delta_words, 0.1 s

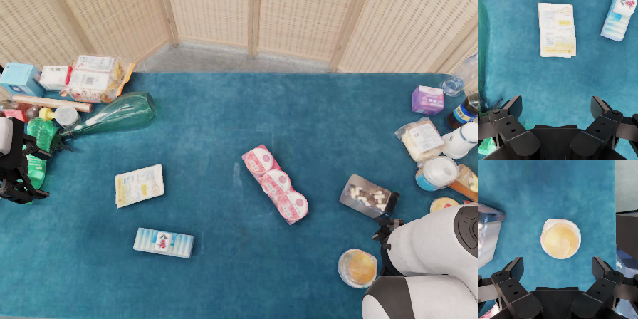R 276 712 70, 0 100 1, -14 1 -99, 85. L -444 671 249, 25 97 4, 18 0 -98, 85. Camera 845, -2 92 39, 100 2 0

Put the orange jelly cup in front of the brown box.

R up 3 near 4 cw 1 L right 0
